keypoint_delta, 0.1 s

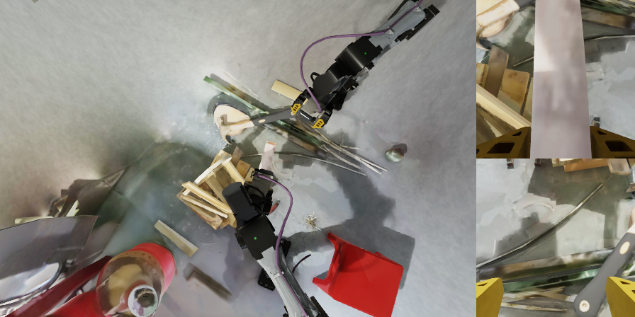R 231 784 268, -35 81 -47, -80 0 60, 71. L 66 768 32, 23 81 54, 95 -7 -30, 36. Camera 1007, 0 99 16, 100 0 0

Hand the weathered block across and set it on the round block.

R500500500503500498496500503 L514536556489496505561490492
